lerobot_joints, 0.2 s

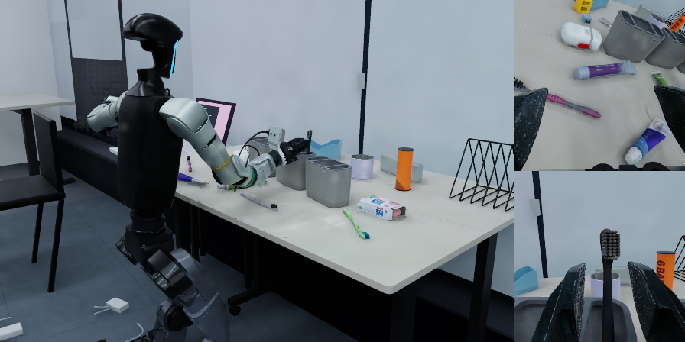R joints -46 -6 34 49 17 -38 -37, 440 -73 151, 93 -7 35, -7 -100 -2, 33. L joints 24 65 56 23 -52 40 -70, 207 397 163, 87 -36 -35, -22 -89 39, 82. Camera -510 -1138 450, 56 78 -27, 81 -59 -1
{"right_j1.pos": -45.8, "right_j2.pos": -6.0, "right_j3.pos": 33.8, "right_j4.pos": 49.0, "right_j5.pos": 17.3, "right_j6.pos": -37.9, "right_j7.pos": -37.2, "right_grip.pos": 40, "left_j1.pos": 23.6, "left_j2.pos": 65.4, "left_j3.pos": 56.1, "left_j4.pos": 22.7, "left_j5.pos": -52.2, "left_j6.pos": 40.2, "left_j7.pos": -70.2, "left_grip.pos": 100}

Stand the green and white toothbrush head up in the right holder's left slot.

{"right_j1.pos": -46.2, "right_j2.pos": -6.2, "right_j3.pos": 34.0, "right_j4.pos": 48.2, "right_j5.pos": 17.3, "right_j6.pos": -37.2, "right_j7.pos": -37.0, "right_grip.pos": 49, "left_j1.pos": 23.6, "left_j2.pos": 65.4, "left_j3.pos": 56.1, "left_j4.pos": 22.7, "left_j5.pos": -52.2, "left_j6.pos": 40.2, "left_j7.pos": -70.2, "left_grip.pos": 100}
